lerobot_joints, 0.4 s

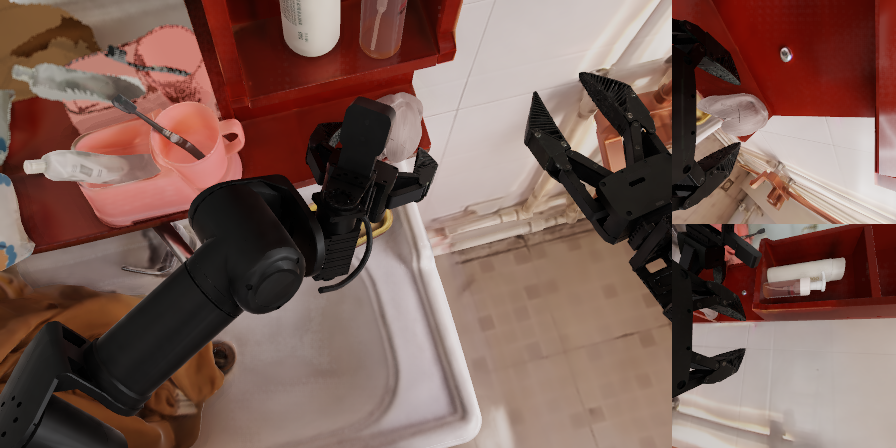R joints 16 -34 -35 -152 -65 51 -15, 468 -290 229, 97 18 -14, 18 -98 0, 52. L joints -56 14 -63 -93 76 45 43, 555 -147 16, 66 -46 -60, -57 -82 0, 95. Camera 166 17 902, 30 -8 -95, -24 -97 0
{"right_j1.pos": 15.6, "right_j2.pos": -34.2, "right_j3.pos": -34.7, "right_j4.pos": -152.3, "right_j5.pos": -65.0, "right_j6.pos": 51.0, "right_j7.pos": -15.2, "right_grip.pos": 55, "left_j1.pos": -55.8, "left_j2.pos": 13.8, "left_j3.pos": -62.6, "left_j4.pos": -92.9, "left_j5.pos": 76.5, "left_j6.pos": 45.3, "left_j7.pos": 43.2, "left_grip.pos": 100}

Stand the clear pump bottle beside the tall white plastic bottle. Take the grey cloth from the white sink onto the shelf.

{"right_j1.pos": 15.6, "right_j2.pos": -34.2, "right_j3.pos": -34.7, "right_j4.pos": -152.3, "right_j5.pos": -65.0, "right_j6.pos": 51.0, "right_j7.pos": -15.2, "right_grip.pos": 55, "left_j1.pos": -54.1, "left_j2.pos": 19.7, "left_j3.pos": -57.7, "left_j4.pos": -106.9, "left_j5.pos": 87.0, "left_j6.pos": 50.5, "left_j7.pos": 54.0, "left_grip.pos": 100}
